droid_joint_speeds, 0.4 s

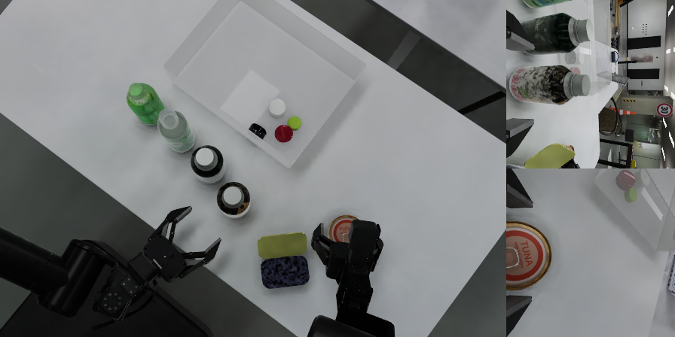R joints -33 -44 50 -63 -43 25 19, 565 -326 27, 58 33 -75, 49 -87 -1, 96. L joints -24 12 -90 -79 39 -16 68, 396 -95 85, 95 -17 -26, -17 -99 1, 78. Camera 409 -205 1027, 14 11 -98, 61 -80 0

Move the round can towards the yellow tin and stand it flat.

[0.17, -0.58, -0.20, -0.87, -0.39, 0.36, -0.21, 0.10, 0.00, 0.00, 0.00, 0.00, 0.00, 0.00, 0.00, 0.27]
